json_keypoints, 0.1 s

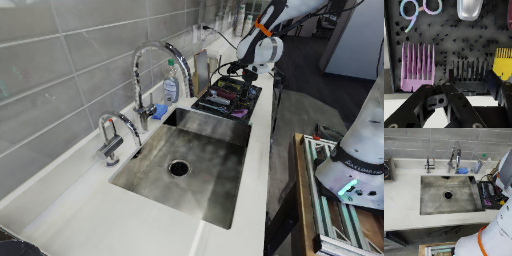R 382 -348 235, -1 -1 -100, -3 -100 1, 45. Camera 337 568 688, 26 -75 -60, -93 -37 5
{"arm": {"points": [382.9, -346.7, 354.5, 383.2, -315.1, 234.2, 381.1, -380.2, 234.8]}}

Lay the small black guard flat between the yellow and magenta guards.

{"arm": {"points": [385.0, -349.2, 334.0, 385.3, -336.5, 214.0, 383.7, -361.4, 214.0]}}
